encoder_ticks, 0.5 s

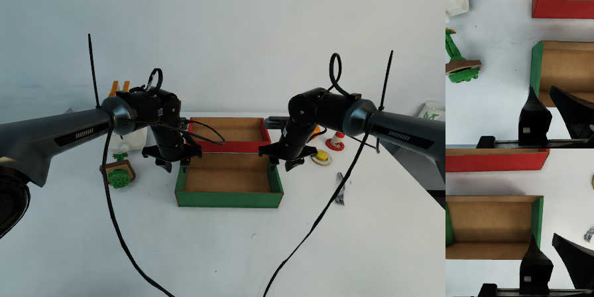R joints 24 105 -86 -5 65 25, 371 -144 116, 17 -1 -98, -1 -100 1, 35. L joints -24 105 -85 5 66 -29, 364 146 115, 15 1 -99, 0 -100 -1, 34. Camera 15 32 512, 73 -2 -68, -1 -100 2
2324,3248,1072,1995,2784,2337,35,1771,3238,1078,2110,2796,1721,34

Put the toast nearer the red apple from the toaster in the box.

2246,3222,1096,2014,2794,2303,35,1811,3233,1061,2185,2734,1688,35
